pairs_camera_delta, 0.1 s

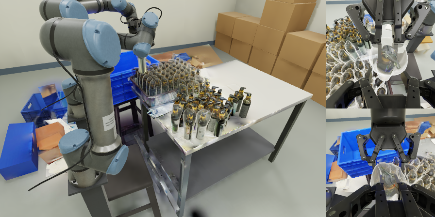R -133 -354 1155, -25 15 96, 94 -21 28, 23. L -143 -350 1192, 24 96 -11, -94 21 -28, 64. Camera 761, 0 -80 -59

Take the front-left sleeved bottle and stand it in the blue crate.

R: rotation rx=+0.1 ry=+0.0 rz=-0.1 grip=-23 | L: position x=+8 y=+30 z=-4 rotation rx=+0.0 ry=+0.1 rz=+0.1 grip=-1
